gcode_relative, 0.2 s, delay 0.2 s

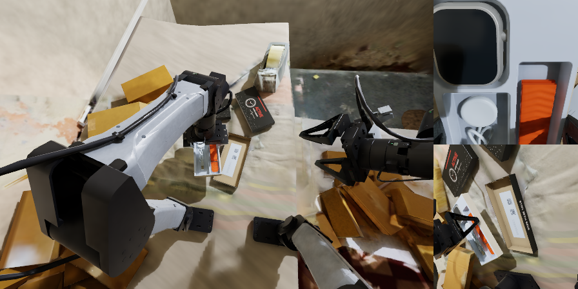R 209 -168 212, 30 59 -75, -44 -61 -66, 98. L 241 116 91, -8 10 -99, 23 -97 -12, 86. Camera 64 19 565, 35 12 -93, 13 -99 -8

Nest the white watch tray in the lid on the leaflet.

T1 G91 G1 X0.0 Y0.0 Z0.0 A0.0 B0.0 C0.0 S98.2
T2 G91 G1 X-5.9 Y-25.7 Z-0.5 A1.2 B1.7 C-7.6 S81.2
